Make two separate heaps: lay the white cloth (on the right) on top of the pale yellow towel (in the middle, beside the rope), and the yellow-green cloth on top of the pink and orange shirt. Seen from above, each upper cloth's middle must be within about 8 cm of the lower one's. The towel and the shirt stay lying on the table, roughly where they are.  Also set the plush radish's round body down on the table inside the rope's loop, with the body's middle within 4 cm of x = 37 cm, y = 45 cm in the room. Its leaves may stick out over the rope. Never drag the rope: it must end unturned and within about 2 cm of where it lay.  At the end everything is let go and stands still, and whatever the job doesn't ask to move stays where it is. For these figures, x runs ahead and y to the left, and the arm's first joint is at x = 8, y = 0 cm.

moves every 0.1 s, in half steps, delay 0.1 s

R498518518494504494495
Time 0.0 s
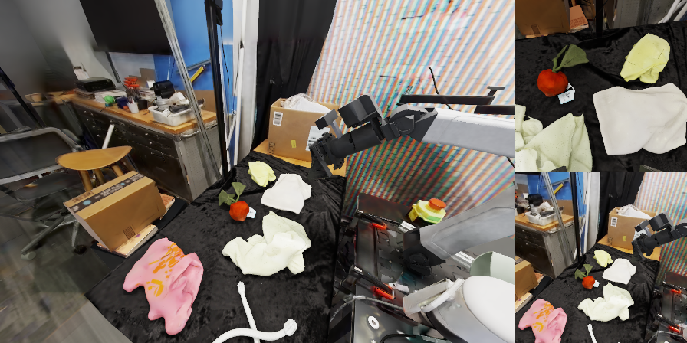C534 R547576366442568545560498580075

R495536538490508490495
R492556555486512483489
R490578565481514477492
R490588565476514475500
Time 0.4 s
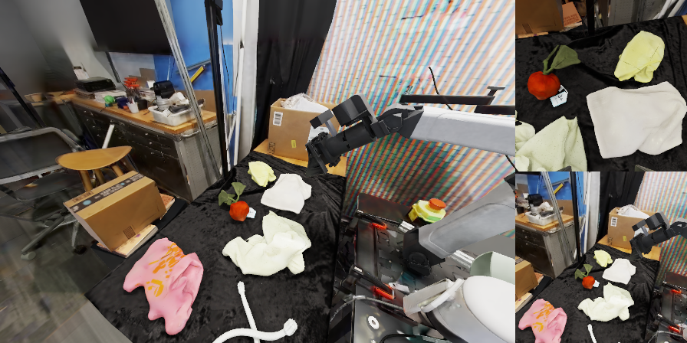C534 R546579372447572545563498577060

R495566547482510481500
R499562545481510483490
R498564547479510481491
R497576558476512478500
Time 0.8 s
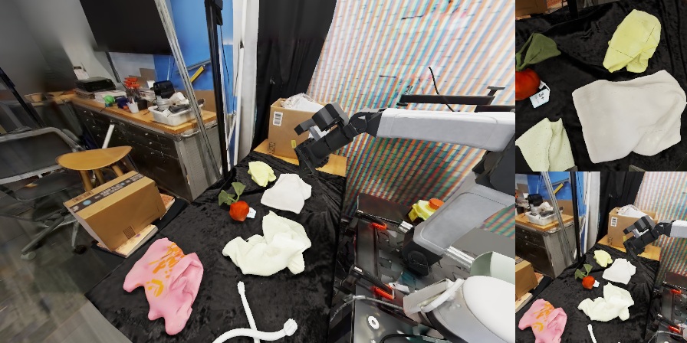C534 R544588381455578543568498574051

R505576537476510478500
R512584530472510477489
R512582533471510475490
R508586548469512474500
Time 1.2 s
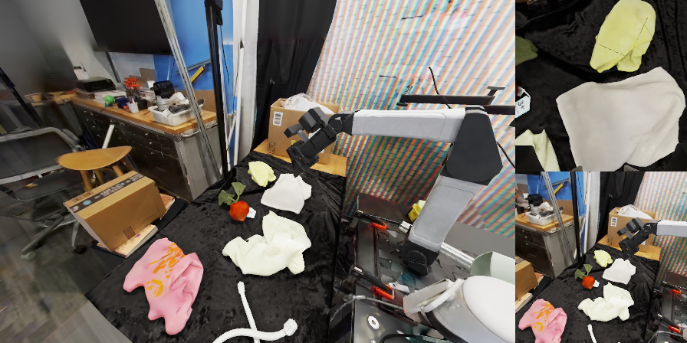C534 R542595390463584540571498570041

R512578533472510477500
R518582522469510477490
R520576515469508477491
R512572521471508478500
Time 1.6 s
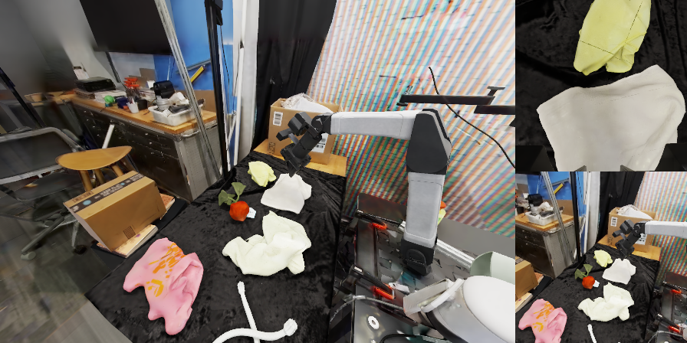C534 R541603399471589535574498567033

R517574517472508480500
R521570505472508480500
R524558491475506483500
R521552491478506485495
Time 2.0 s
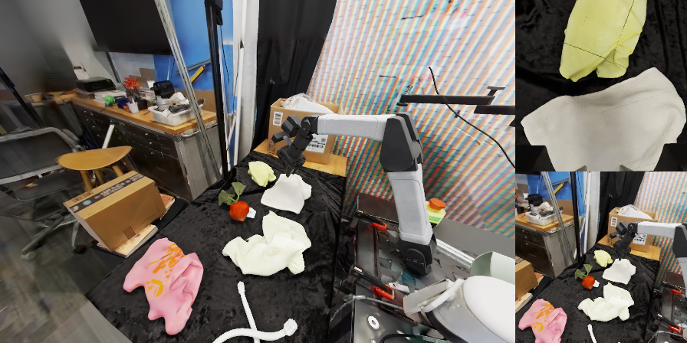C534 R540608406476592530576498565033

R520548489478506485495
R517550495479506487500
R517554495479506487500
R520556492478506485500
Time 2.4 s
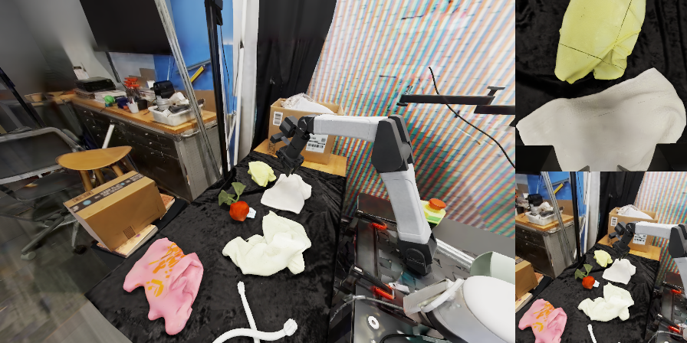C534 R539610408478593528577498564028

R520556492478506485500
R520552492479506487500
R522548485479506487500
R522544482480504488500
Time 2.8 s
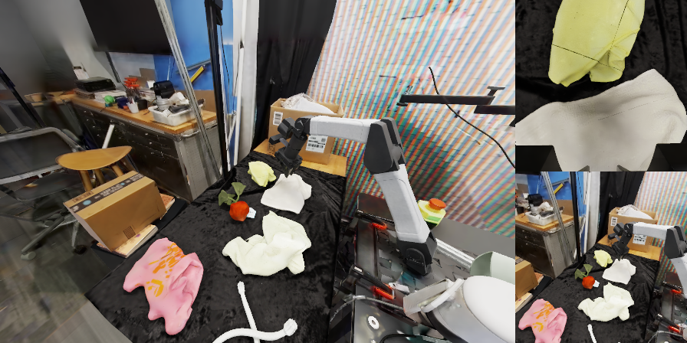C534 R539612410480594526577499564028

R520542481482504490500
R520540481482504490500
R519540482483504491500
R519540482483504491500
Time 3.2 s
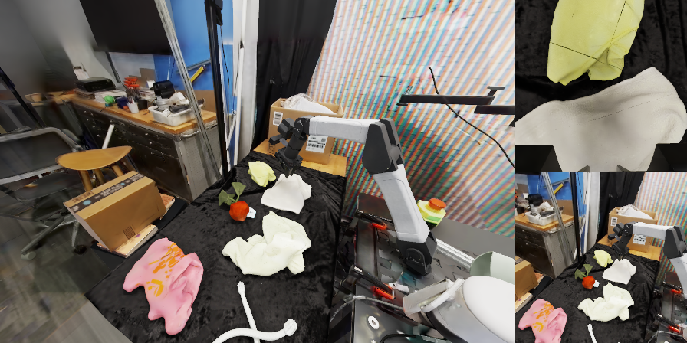C534 R540613409481595525577499564028

R516538482485504493500
R512526486489502494500
R504512490494502497500
R500504494
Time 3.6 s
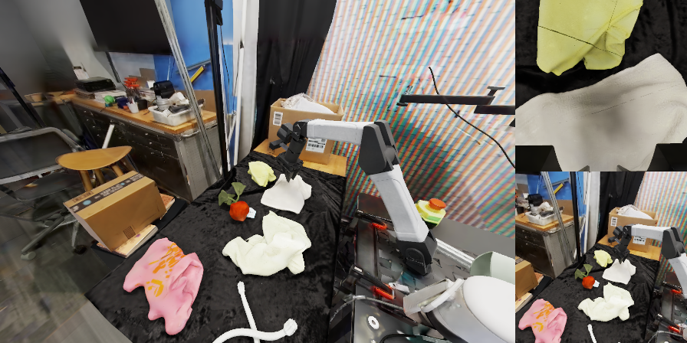C534 R542617408485597519578500562028

R499500499
hold
R499516499
R499532499
R497548500
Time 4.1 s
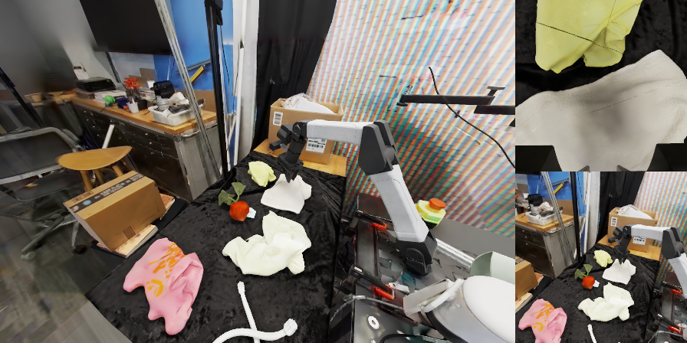C534 R542618407486597518579500562028

R494550506
R487534512507498504500
R486532517508498506505
R486532517508498506505
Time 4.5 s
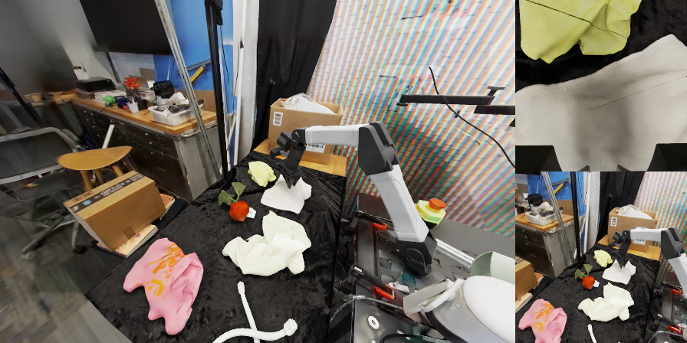C534 R543625405487598516579500562029

R487538512507498504500
R488534511506498503500
R488530511506498503500
R488530511
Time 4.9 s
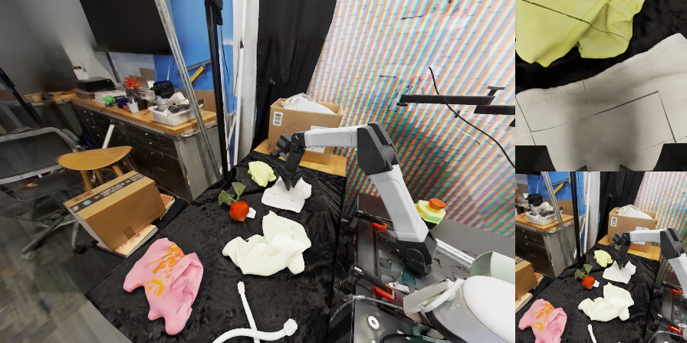C534 R543628406486598517579500562033

R491532508
R491536508
R493538507
R491534505
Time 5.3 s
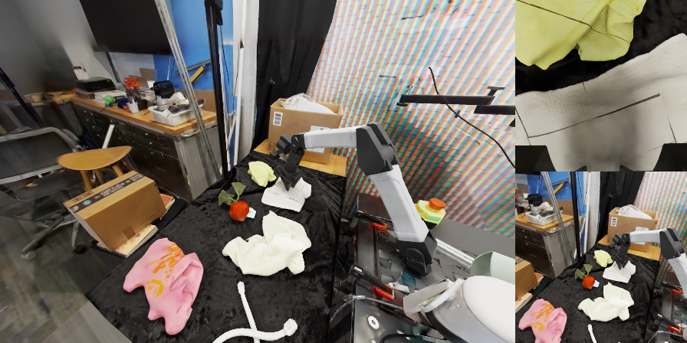C534 R543629406486597518579500562033

R491532505
R494530506
R494530506
R493530504
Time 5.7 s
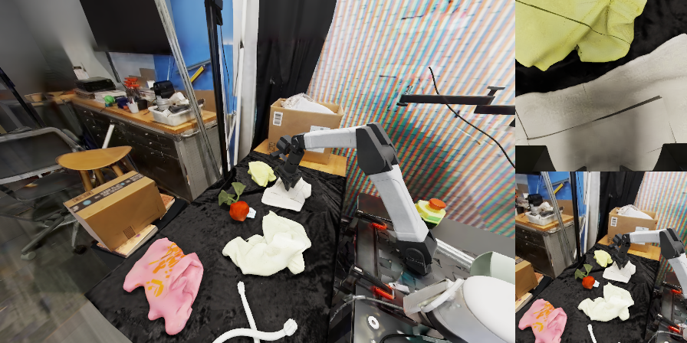C534 R542630406485597518579500562033

R493530504
R494528506
R496526504
R496526504
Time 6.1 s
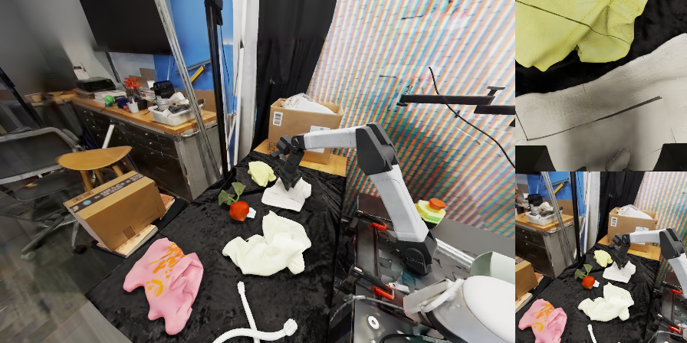C534 R542630407485597518579500562033

R496526504
R496526504
R496526504500498500467
R496526504500498500467
R499526501501498499480
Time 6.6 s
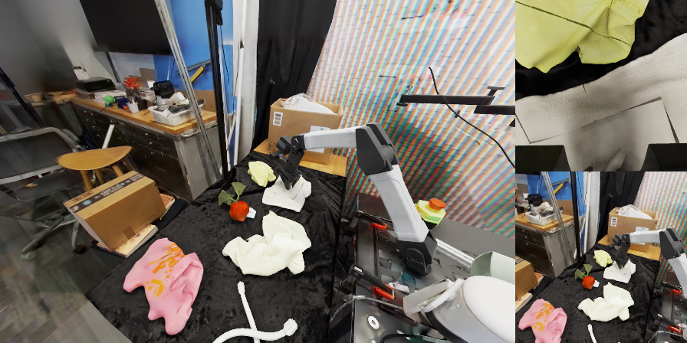C534 R542630407484597518578501562017

R500526503501500496487
R500526503501500496487
R501522504501500496488
R501500504503500497490
